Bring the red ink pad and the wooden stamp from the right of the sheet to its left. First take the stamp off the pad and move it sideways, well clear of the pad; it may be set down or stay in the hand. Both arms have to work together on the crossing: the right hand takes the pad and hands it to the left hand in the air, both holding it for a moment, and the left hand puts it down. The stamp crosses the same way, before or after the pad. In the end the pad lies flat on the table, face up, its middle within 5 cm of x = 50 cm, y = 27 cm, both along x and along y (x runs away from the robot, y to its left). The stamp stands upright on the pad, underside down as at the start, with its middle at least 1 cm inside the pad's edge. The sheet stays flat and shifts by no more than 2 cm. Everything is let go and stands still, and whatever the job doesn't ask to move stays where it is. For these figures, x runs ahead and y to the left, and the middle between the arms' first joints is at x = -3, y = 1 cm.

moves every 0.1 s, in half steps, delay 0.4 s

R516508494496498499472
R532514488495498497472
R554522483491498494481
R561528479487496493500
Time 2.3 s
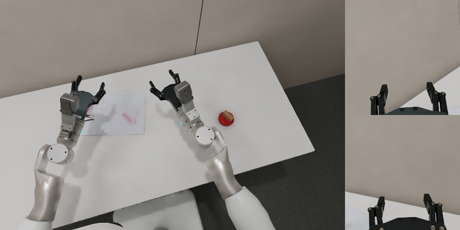C566 R492652352447497584584491553073e566658223 L434651346523493597595521479072e406660202

R557524482489498493500
R555524481491496494500
R559526479489496493500
R568528479487498493500
R566528478487496493500
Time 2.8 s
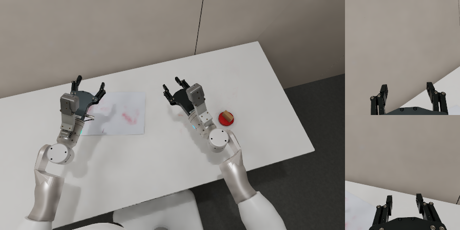C566 R502657348444505583583492556045e573655218 L434651346523493597595521479072e406660202

R568530479487496493500
R568530479487496493500
R568532477487496493500
R568532479488496491500
R568532479488498491500
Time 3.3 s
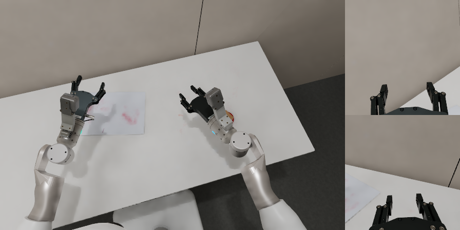C566 R517664342442516580580493560045e583648213 L434651346523493597595521479072e406660202

R568530479487498493500
R568532477487496493500
R568530479487496493500
R568530479487496493500
R570530479487498493500
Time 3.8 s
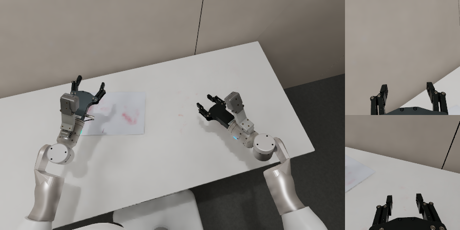C566 R533671337440528575577494564045e592640208 L434651346523493597595521479072e406660202

R567530481487498493500
R540518488493498496500
R536514491495498497500
R537514487493498496500
R540516488493500494500
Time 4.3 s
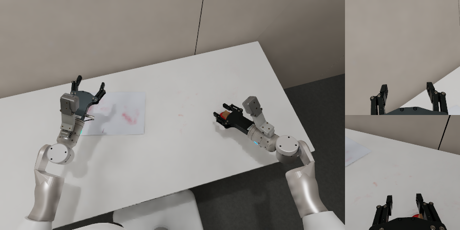C566 R549678331439540568574497567045e597633206 L434651346523493597595521479072e406660202

R532514490495500497500
R525512492495498497500
R518506496
R513504497
R514506495498500499500
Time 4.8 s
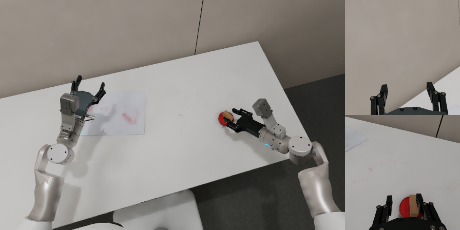C566 R558682328440546565573498569045e600629206 L434651346523493597595521479072e406660202

R516506496
R516506496496500499500
R516506496
R511504497
R506502500
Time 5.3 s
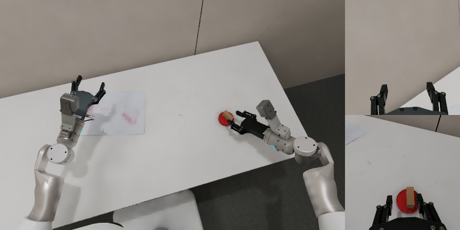C566 R562684326440549563572499570045e601628206 L434651346523493597595521479072e406660202

hold
hold
hold
hold
R500516508500504500500
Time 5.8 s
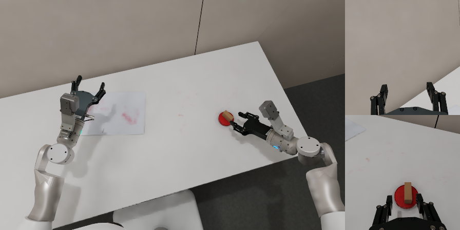C566 R564685326440550562572500569045e601627206 L434651346523493597595521479072e406660202

R502532515500510500500
R495542517498508499500
R490536516
R490528516500502500500
R491524512
R494518509500502500500
R494512507
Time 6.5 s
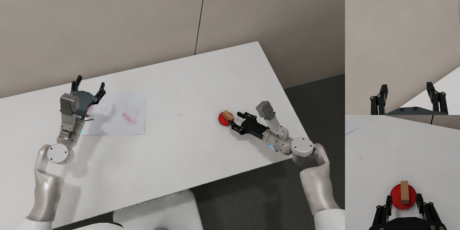C566 R564691329443550565575500566045e599630208 L434651346523493597595521479072e406660202

R494512507
R492514508
R492514508
R492514506
R497510503
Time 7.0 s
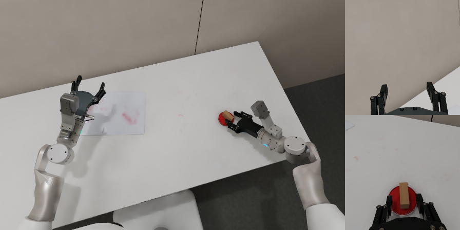C566 R562695332443550566576500565045e598633211 L434651346523493597595521479072e406660202

R499506502
hold
hold
hold
hold
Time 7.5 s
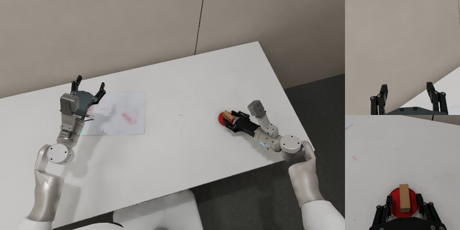C566 R561697333443550566576500565045e597635213 L434651346523493597595521479072e406660202

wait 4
R500500500500502500462
R500500500500500500462
R499498498500500500474
R500498500500500500491
R500498500500500500491
R500498500500500500491
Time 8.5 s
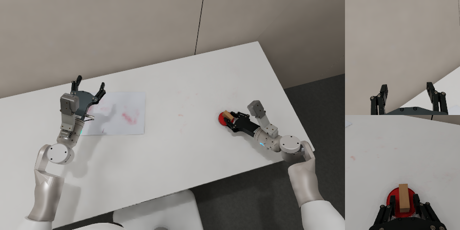C566 R561698333444550566576500565025e596635213 L434651346523493597595521479072e406660202

R495480503
R490460506
R467460516502484501490
R446472523502470501490
R438488531501464498490
R436496533501464498490
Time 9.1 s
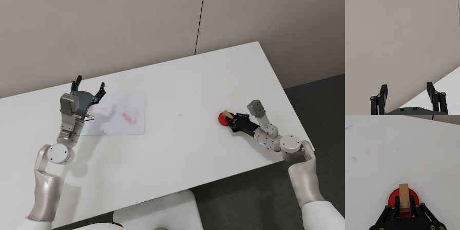C566 R560695333444550566576500565017e597635214 L434651346523493597595521479072e406660202

R436500533500464500490
R440500532499466502490
R461498523502480501490
R473512518502488501490
R477526510500488500490
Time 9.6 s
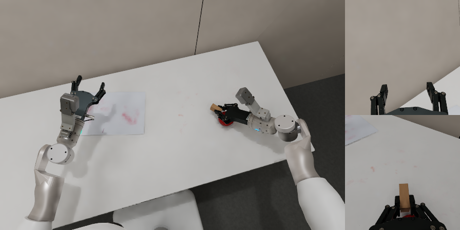C566 R546691338428551548555500583017e596634227 L434651346523493597595521479072e406660202

R477528510498490501490
R483520510500492500490
R486516505
R493514502
R496516501
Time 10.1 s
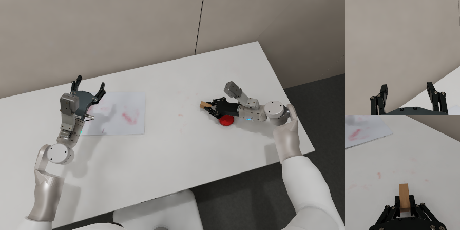C566 R537694343421550535540499591017e589637241 L434651346523493597595521479072e406660202

R496518501
R494516498e499494510
R496516499e499494510
R500516500
R498510499
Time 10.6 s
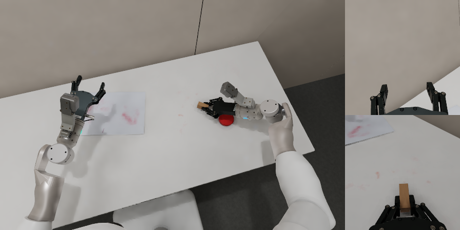C566 R535697344420550533538499592017e586638245 L434651346523493597595521479072e406660202

R496504499
hold
hold
R499500498500498500540
R499500498500498500540
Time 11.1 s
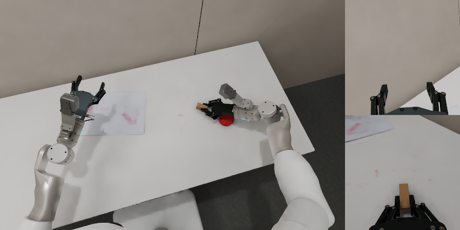C566 R535700344420550533538499592017e585638246 L434651346523493597595521479072e406660202

R501498498500500500540
R502498499500500500529
R516482494500500500516
R527466491500500500507
R546460483500502500500
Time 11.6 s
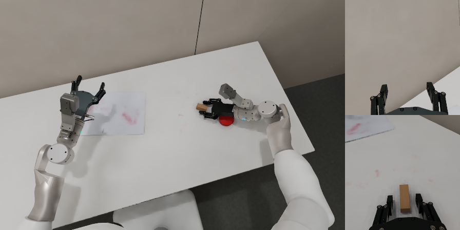C566 R535700344420550533537499593050e586638246 L434651346523493597595521479072e406660202

R554462475
R552470476500502500500e540464473
R552488475500506500500e536468472
R561506466499506498500
R564512463498506499500
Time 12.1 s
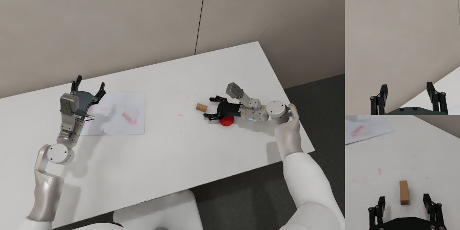C566 R543693341420550533538500592071e591634242 L434651346523493597595521479072e406660202

R541502480
R536506483500504500500
R536502483500504500500
R541504480500506500500
R533502484
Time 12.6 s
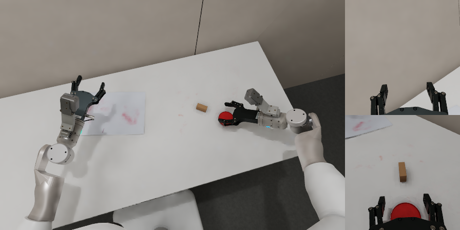C566 R555693335422550537542500591071e598628236 L434651346523493597595521479072e406660202

R526502488e512482495
R518500494e511482499
R517504492499502498500
R512502493
R514500493
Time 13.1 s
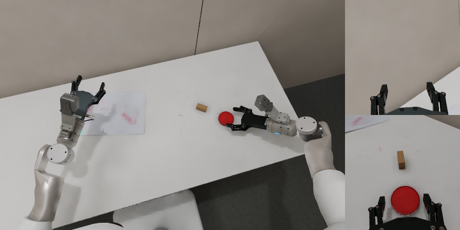C566 R562694331423549539545500589071e600626232 L434651346523493597595521479072e406660202

R514498495
R516498494500502500500
R512498495
R506498500
R501496502
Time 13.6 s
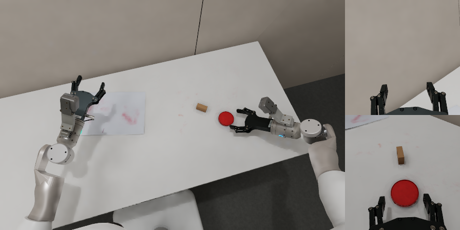C566 R566694329423550540546500589071e602624232 L434651346523493597595521479072e406660202

R499496502
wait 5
R493508504
R485520509
R481528509
R481524509
R485518509
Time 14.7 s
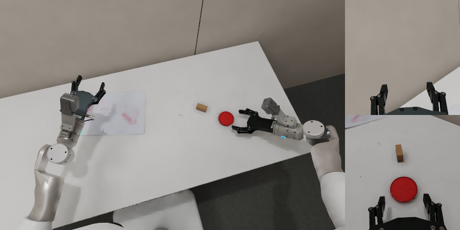C566 R567694328424550541547500588071e602624231 L434651346523493597595521479072e406660202

R488516505
R493514504
R493512502
R491514504
R491516504
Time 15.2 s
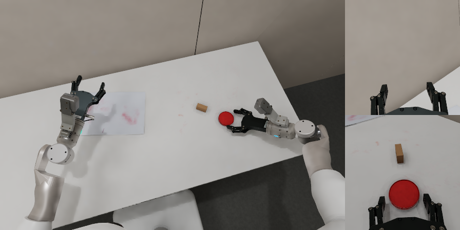C566 R563699331424550541547500588071e599628233 L434651346523493597595521479072e406660202

R491514504
R496508501
R498504499
hold
hold
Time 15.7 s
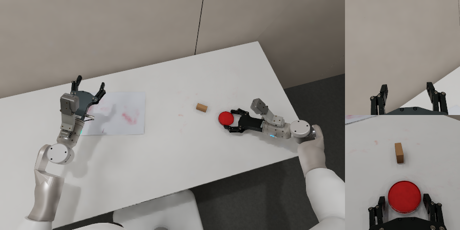C566 R561701332424550541547500588071e598630235 L434651346523493597595521479072e406660202

hold
R500502500500500500481
R500502500500500500481
R500502500500500500487
R500502500500500500490
R501502498500500500490
R501502498500500500490
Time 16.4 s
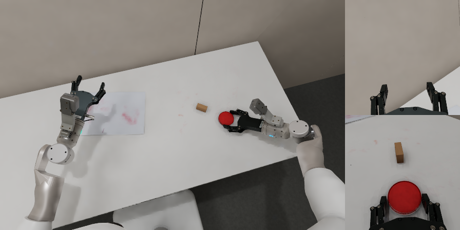C566 R561702332424550541547500588065e597630235 L434651346523493597595521479072e406660201

R492484498 L504506493498506501500
R486466496 L507512487493510502500
R474444495 L510516480491514504500
R464434495502498501490 L512518476490518506500
R463440492 L508518477490516506500
R451456491502490501490 L508518477490516506500
R437470487500486500490 L511518476490518506500
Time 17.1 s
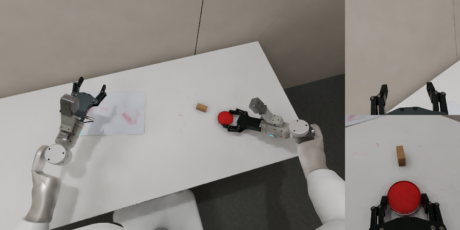C566 R559698331424551541547500588064e599628233 L435652345528496596594521474072e404659201

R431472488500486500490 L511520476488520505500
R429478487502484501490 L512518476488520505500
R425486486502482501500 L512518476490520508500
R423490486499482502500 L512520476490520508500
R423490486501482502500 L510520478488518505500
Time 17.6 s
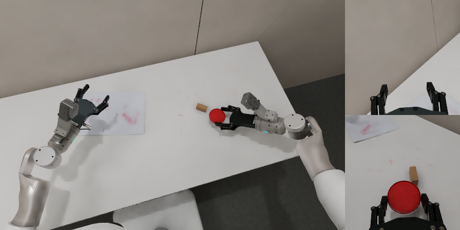C566 R547688329422551536541500591060e603622231 L439658339543507590587522457072e398656198

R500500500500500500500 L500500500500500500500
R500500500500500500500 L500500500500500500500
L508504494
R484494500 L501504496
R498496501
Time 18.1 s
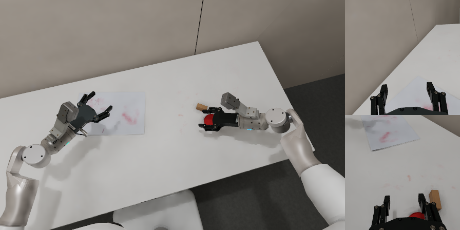C566 R531686325417550525529500596054e601624234 L441662333556516581579521442072e392653199

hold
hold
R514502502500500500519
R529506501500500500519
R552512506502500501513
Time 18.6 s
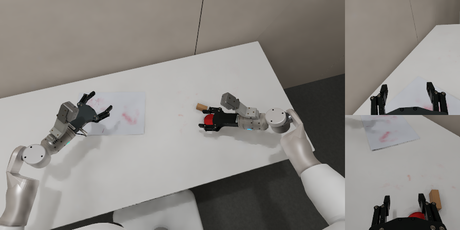C566 R532686325418551525529500596054e601624234 L442662333556516581578521441072e392653199

R560512508
R549510509
R539506508
R533504507
R531504506
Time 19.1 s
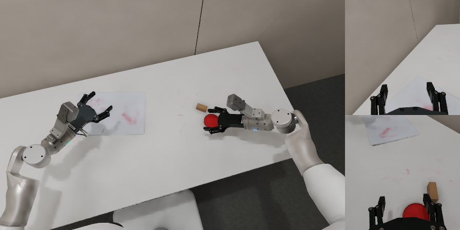C566 R538688325417551524528499596071e601624234 L442662333556516581578521441072e392653199

R526504505
R522504504
R514502504
R510502503e504488509
R512502503e504488509
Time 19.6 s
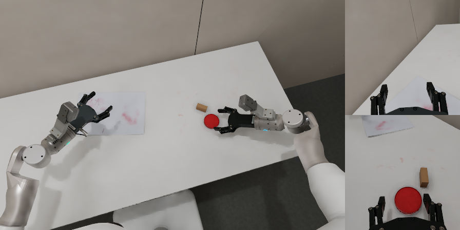C566 R547690326417551525528499596072e600625235 L442662333556517581578521441072e392653199

R518504503
R516502502
R510500503
R504500501
hold
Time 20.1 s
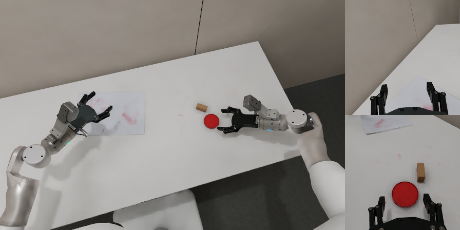C566 R551691326417551525528499596072e600624237 L442662333556517581578521441072e392653199

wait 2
R491512504
R482524506
R478530506
R481526509
R483522508
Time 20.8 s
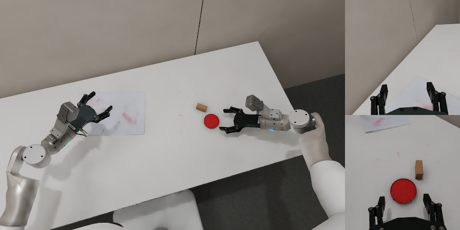C566 R553692327417551525529499596072e600624237 L442662333556517581578521441072e392653199

R488516507
R493510504
R495508505
R493510504e499496510
R493512504e499496512
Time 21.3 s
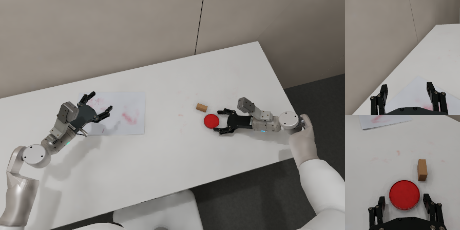C566 R548698328417550525528499596072e597628239 L442662333556517581578521441072e392653199

R495514503
R495510505
R495504503
hold
hold
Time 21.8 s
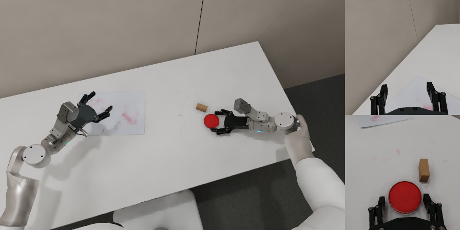C566 R546701329417550525528499596072e596629241 L442662333556517581578521441072e392653199

hold
R502500501500502500481
R500500500499500502481
R500500500499500502487
R501500502500500500489
R500500500500500500489
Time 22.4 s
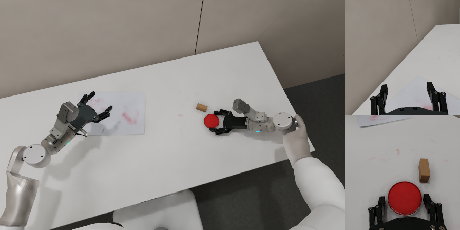C566 R545702329417550525529499596069e595630242 L442662333556517581578521441072e392653199

R500500500500500500489
R494480498 L501504496498504501500
R488460497 L504508491495508503500
R472442495 L506508487495510503500
R461440492502496501490 L508510486493512502500
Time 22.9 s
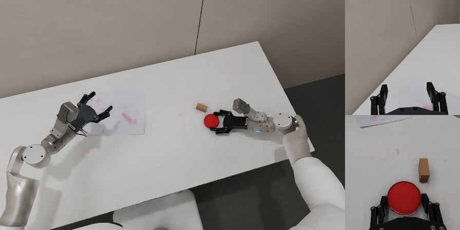C566 R545702329417550525529500596064e595629241 L442662333556517581578521441072e392652199

R457440489502492501490 L508512486493512504500
R445456488500490500490 L508512486493514504500
R433472486500488500490 L508512484493516504500
R426480484499486502490 L507514483492514506500
R449488489501490502490 L504508491495508505500
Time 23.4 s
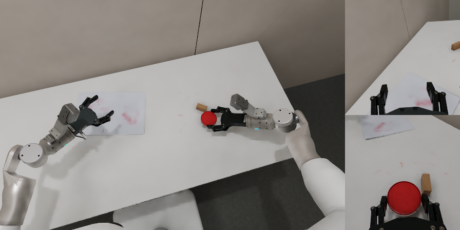C566 R540691328417550524528499596064e600624239 L444665330563522575572519434072e390651199

R449492489502490501490 L505508489495510503500
R438496486500486500490 L508512486493514504500
R422492483499484502490 L508512484493514504500
R447494490500490500490 L504506491495510503500
R447492488500490500490 L505510489495510503500
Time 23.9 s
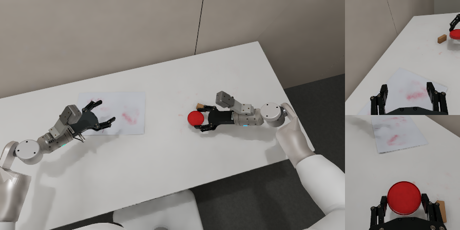C566 R526686325415550517519499598064e599623240 L446668325570529565563517425072e388648201

R437494487500486500490 L508512486493514504500
R422492483501484502490 L508514484490516506500
R449494491501490502490 L504506493495510505500
R449494489500488500490 L504508491495510503500
R440496486501486498490 L508512484493512504500
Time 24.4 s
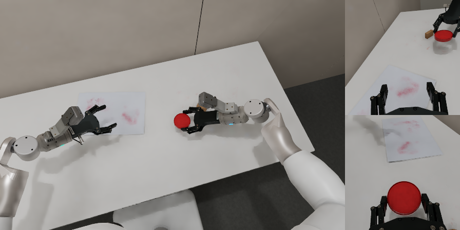C566 R511685322414551508509500600064e596627244 L448672321576535555554513417072e387646204

R424492484499484502490 L510514484493514504500
R447494488499490502490 L509506490495510503500
R449494491500490500490 L506508491495510503500
R439496488501488498490 L510512486493514504500
R424492482499484502490 L510514484493516504500
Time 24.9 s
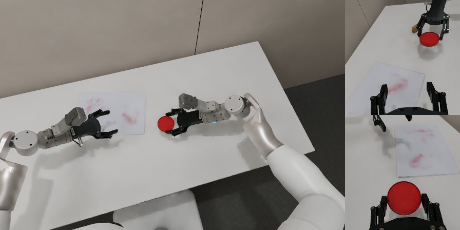C566 R496684318414550498498499600064e590631249 L450675317580541543544509410072e386644208

R451496489500490500490 L508506492495510503500
R456496493500490500490e479496525 L506506493497508503500
R455496492500490500490e478496529 L506506491497508503500
R453496490502490501490 L506506491498508501500
R465498493500492500490 L506504493498506501500e490482514
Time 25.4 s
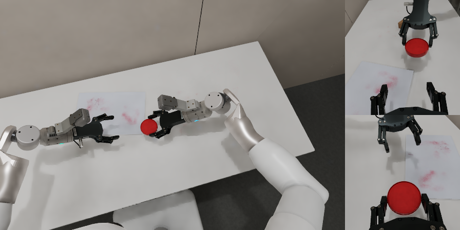C566 R481682315414550489487500599064e582635255 L452678313583546531533504406072e386643212

R470498494 L505504497498506501500e488480513
R480498497 L498502499
R484500498500496500490 L501500498499502502500
R484500498 L503500497499502502500
R485500496502496501490e494490515 L503500497498504501500
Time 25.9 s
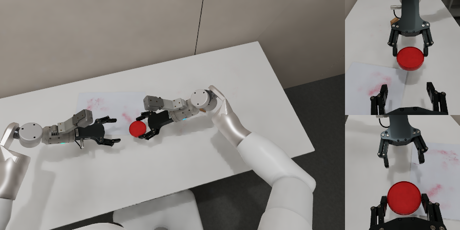C566 R471681313415550483480500598064e576635260 L454680311584548524527501404072e386641214

R486500496e496488515 L502500499
R486500498501496498490 L504500501500502500500e492486508
R486498498 L504502499500504500500e490482508
R490498497
hold
